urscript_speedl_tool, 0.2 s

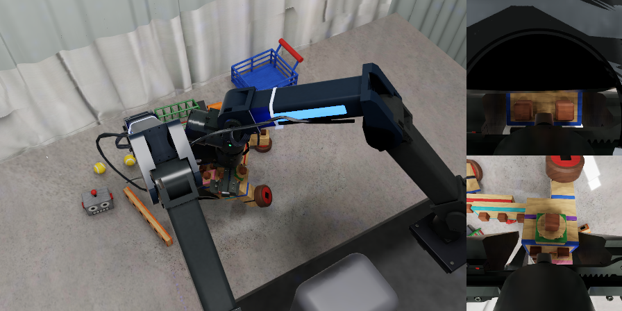R -21 865 583, -10 98 16, -10 15 -98, 78. L -43 912 584, 78 63 -2, -12 12 -98, 63. Camera 1037, 0 81 59, 100 1 0

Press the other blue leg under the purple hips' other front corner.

speedl(in_tool([0.000, 0.003, 0.000, 0.00, 0.00, 0.00]), a=5) # right
rq_move(17) # right
speedl(in_tool([0.000, 0.001, 0.003, -0.02, 0.01, -0.03]), a=5) # left
rq_move(187) # left
